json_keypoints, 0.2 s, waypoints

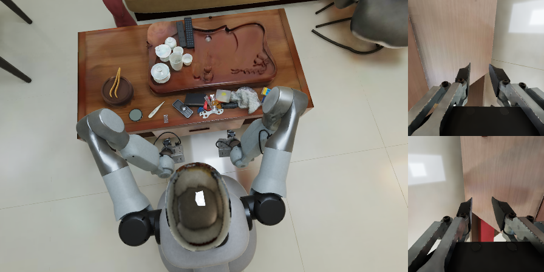R 381 -202 183, 61 0 -80, 80 -1 61, 30. L 384 143 183, 60 -1 -80, -80 0 -60, 29. Camera 71 -14 1398, 25 -4 -97, -14 -99 0
{"right": {"points": [308.5, -201.8, 278.8, 361.3, -201.9, 168.2, 401.2, -202.2, 198.6]}, "left": {"points": [311.7, 144.0, 278.8, 364.6, 142.7, 168.3, 403.8, 142.7, 198.0]}}

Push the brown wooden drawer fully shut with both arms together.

{"right": {"points": [307.0, -202.3, 278.0, 359.0, -202.8, 167.0, 399.3, -203.1, 197.2]}, "left": {"points": [309.5, 144.4, 278.4, 361.3, 143.3, 167.3, 401.2, 143.3, 197.1]}}
